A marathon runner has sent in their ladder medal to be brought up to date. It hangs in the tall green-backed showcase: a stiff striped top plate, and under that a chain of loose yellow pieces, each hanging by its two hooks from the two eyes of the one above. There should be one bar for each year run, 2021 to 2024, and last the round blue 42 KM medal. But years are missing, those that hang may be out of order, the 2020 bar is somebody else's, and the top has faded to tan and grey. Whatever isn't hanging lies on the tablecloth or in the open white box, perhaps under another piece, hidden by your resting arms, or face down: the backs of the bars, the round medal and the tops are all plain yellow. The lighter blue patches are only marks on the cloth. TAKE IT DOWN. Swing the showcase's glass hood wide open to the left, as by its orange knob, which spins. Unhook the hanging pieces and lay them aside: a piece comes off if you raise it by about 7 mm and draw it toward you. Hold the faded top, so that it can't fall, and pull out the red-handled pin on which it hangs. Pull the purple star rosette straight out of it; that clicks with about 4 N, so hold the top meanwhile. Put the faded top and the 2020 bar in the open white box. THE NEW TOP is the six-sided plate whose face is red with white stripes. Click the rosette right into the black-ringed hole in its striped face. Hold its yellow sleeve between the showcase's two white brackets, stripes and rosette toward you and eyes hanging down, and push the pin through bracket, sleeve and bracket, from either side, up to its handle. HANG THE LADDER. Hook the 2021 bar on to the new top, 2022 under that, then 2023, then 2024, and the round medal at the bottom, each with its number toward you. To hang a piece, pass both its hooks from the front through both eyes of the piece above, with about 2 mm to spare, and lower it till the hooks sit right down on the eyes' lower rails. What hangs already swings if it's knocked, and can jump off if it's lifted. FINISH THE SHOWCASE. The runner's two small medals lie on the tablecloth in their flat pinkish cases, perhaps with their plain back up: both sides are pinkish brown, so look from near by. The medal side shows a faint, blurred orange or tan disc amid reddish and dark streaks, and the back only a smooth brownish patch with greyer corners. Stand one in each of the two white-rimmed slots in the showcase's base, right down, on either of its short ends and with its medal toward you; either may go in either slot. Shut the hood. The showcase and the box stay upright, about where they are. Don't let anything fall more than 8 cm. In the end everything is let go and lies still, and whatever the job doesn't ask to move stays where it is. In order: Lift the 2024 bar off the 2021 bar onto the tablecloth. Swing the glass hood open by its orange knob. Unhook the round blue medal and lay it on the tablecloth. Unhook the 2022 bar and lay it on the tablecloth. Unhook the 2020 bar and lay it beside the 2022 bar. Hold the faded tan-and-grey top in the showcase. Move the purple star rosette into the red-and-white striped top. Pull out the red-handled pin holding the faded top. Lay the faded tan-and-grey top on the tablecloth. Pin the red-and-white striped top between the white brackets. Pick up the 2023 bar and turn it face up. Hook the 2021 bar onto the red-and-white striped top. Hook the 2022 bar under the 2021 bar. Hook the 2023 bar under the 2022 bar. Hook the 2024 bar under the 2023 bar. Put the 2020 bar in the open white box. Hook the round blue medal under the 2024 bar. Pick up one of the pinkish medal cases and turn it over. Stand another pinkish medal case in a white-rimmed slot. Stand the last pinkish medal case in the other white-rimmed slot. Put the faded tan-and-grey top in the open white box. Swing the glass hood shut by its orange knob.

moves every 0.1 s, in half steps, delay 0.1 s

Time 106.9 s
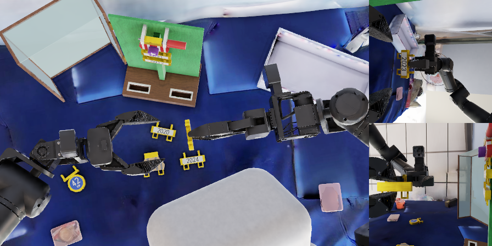C580 R501730281401509486509600501017e622693245 L492730280599510514514499401082e393689201

L571500509
L553498509
L528498504e516520500
L512498500e511512495
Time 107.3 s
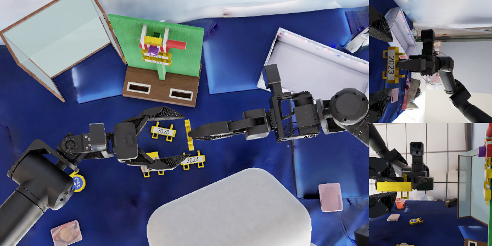C580 R501730281401509486509600501018e622693245 L504730282599509512512499401082e398695205

hold
hold
hold
L502500500500500500474
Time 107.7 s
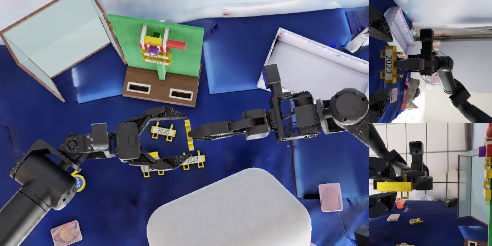C580 R501730281401509486509600501018e622693245 L505730282599509512512499401082e399697204

L500500500500500500474
L500500500500500500479
L500500498500500500490
L500500498500500500490
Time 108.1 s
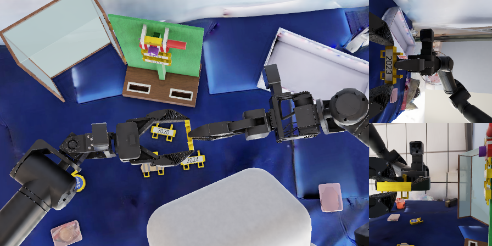C580 R501730281401509486509600501018e622693245 L505730282599509512512499401068e399697204

L500500500500500500489
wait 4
R500500500500500500516
R500500500500500500516
R500500500500500500513
R500500500500500500505
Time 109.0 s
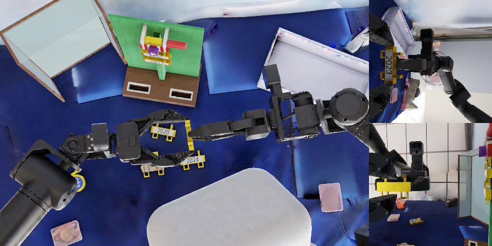C580 R501730281401509486509600501029e622693245 L505730282599509512512499401068e399697204

hold
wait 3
R524498503 L478498501500496500490
R547496508 L453498504500492500490
R585500515506500497500 L457516541497466506490
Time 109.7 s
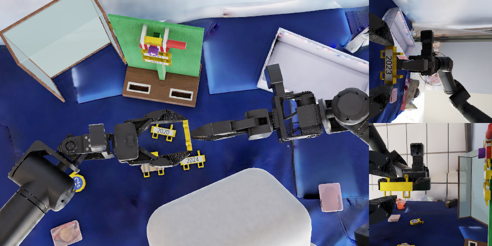C580 R504729282401509486508600501032e623691244 L502730282599508513514499401068e398696203

R606504520511500493500 L472530575495442509490
R582526521531498476500 L481532572493436507490
R546542518551496464500 L477532572495432507490
R527538511557490465500 L471530569495430505490e537536450
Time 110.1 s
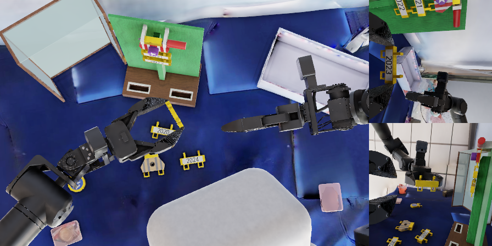C580 R521733286403523488520596519032e631681242 L495735298583515553554498416068e398695196

R527542509557486463500e520472486 L468524564496430501490e556552453
R527540509555482461500e513478494 L458522561498430500490
R529538512551478460500 L457522555498430502490
R532536514549474460500 L469520556498442500490
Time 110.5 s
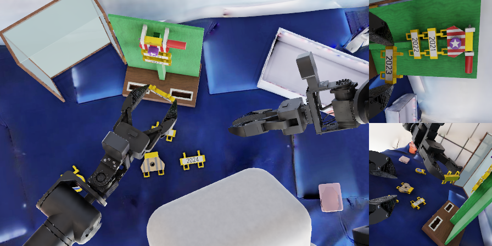C580 R527743289416554494541571558032e635675241 L485741313544519588589500455068e408704189

R534532514547472460500 L484512560500458498490e592560506
R537532513543468459500 L494508564500478500490e568544523
R539530511542464457500 L505500559500492498490
R539524513538462456500 L501496536
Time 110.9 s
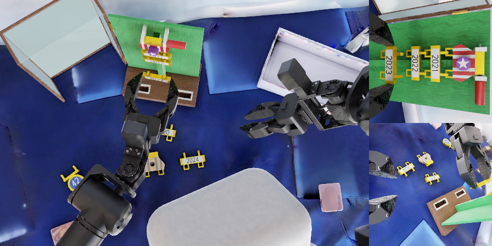C580 R536751292438578501541532586032e635673244 L483744324521519596598500479068e422714190

R537522513534460458500 L501500510
R525514509524468469500 L500504500
R518510502515478478500 L500504500
R510506501507490489500 L500504500
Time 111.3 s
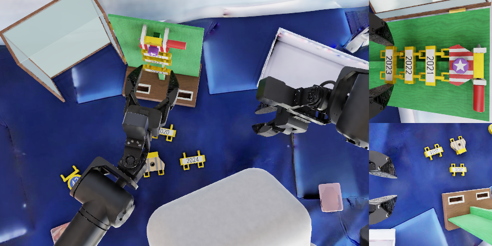C580 R544755295460592507523502597032e632674249 L483743327520519596598500479068e424715193

hold
hold
hold
L501502504
L503500508
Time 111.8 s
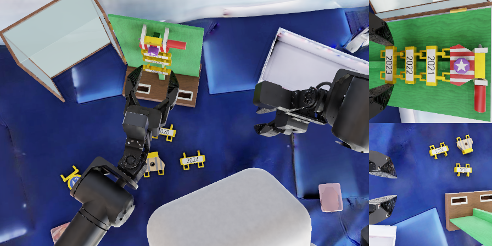C580 R544756295463592508520500598032e631674250 L483744328520519596598500480068e424715193

L503498508500500498490
L501498504
hold
hold
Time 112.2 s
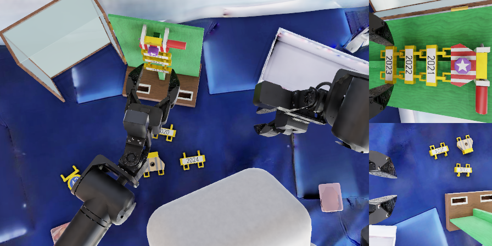C580 R544756295463593508520500598032e631674250 L483744329520519596598499479068e425716194

hold
L499498506
L501498508
L501498510
L501500508
L499504504
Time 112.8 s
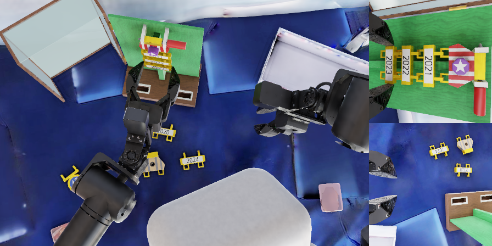C580 R544756295463593508520500598032e631674250 L483743330520518596598499480068e425716195

L500508502
L500510500
L500508500
L502504498
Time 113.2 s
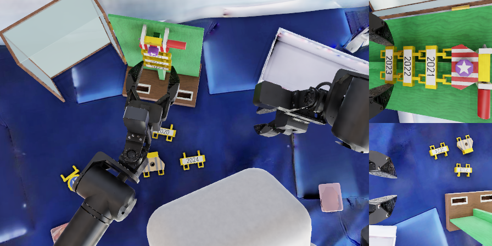C580 R544756295463593508520500598032e631674250 L483744331520519596598499480068e426716195

hold
hold
hold
L502500498500500500515
L500500500500498500515
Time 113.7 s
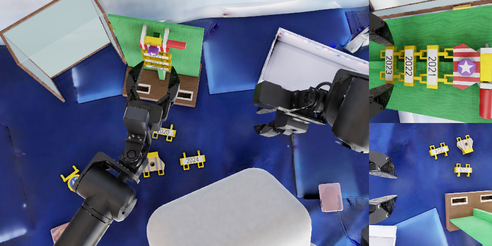C580 R544756295463593508520500598032e631674250 L483745331520519596598499480068e426716195

L500500500500498500513
L502502498500500500506
hold
hold
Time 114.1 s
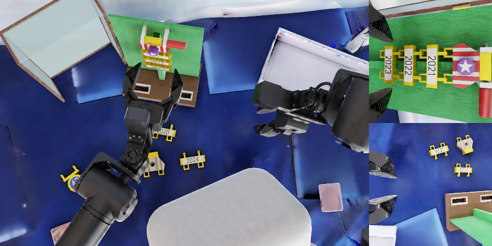C580 R544756295463593508520500598032e631674250 L483745330520518596598499480082e426716195

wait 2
L495496477
L490492454
L493476425484500500500
L502460405468498500500
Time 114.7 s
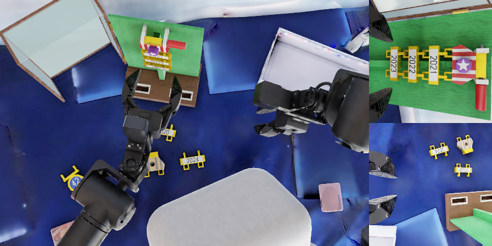C580 R544756295463593508520500598032e631674250 L483744324519522596598498481082e424715191

L521446418458496497500
L522462450468498498500e525512497
L524456467470496498500e568536523
L516474468470496500500
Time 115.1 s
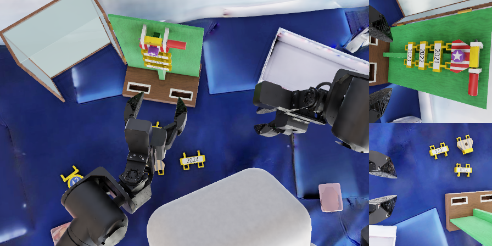C580 R544756295463593508520500598032e631674250 L486740308517548586598493484082e425714187

L529470463464494497500
L530502439441488501500
L541524435438486496500
L529518461456490498500e265400700
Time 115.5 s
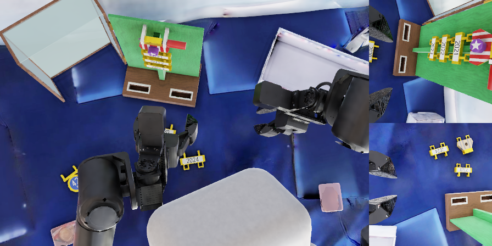C580 R544756295463593508520500598032e631674250 L492739297514572568599487492082e443720199

L520560434438494512500e216302786
L504616404421488522500e298286785
L468676383403476534500e392318732
L431712390401468546500e461372664
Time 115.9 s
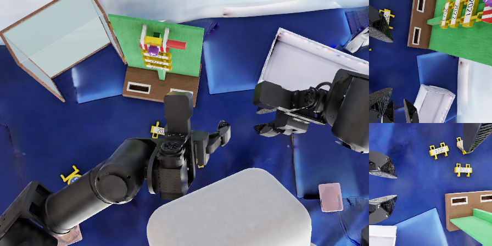C580 R544756295463593508520500598032e631674250 L511739289525584548597476492082e422708228

L426706412414468545500e513432604
L460634453452482530500e534478553
L506570472474494511500
L507530489489498505500
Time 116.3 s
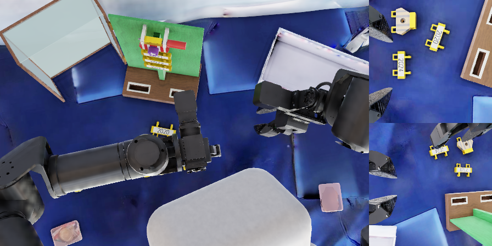C580 R544756295463593508520500598032e631674250 L504771273501600503599499514082e421696247

L502508500
hold
hold
hold
